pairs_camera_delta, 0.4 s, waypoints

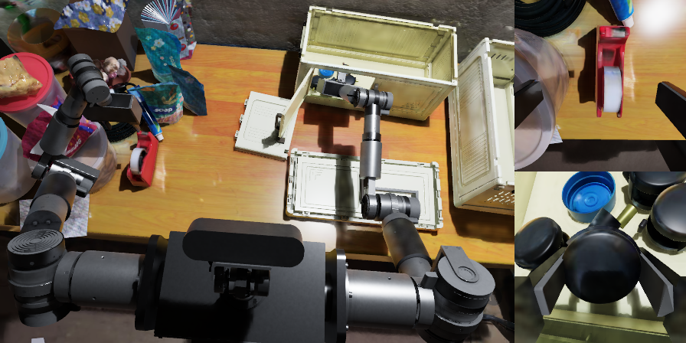R 275 -312 1387, -8 -33 94, 98 16 14, 44. L -404 -133 1143, -1 36 93, 100 7 -2, 80. Camera 1236, 2 -35 -93

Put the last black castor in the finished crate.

R: position x=-2 y=+1 z=+10 rotation rx=-4.1 ry=+0.5 rz=-2.4 grip=-6 | L: position x=+0 y=+0 z=+0
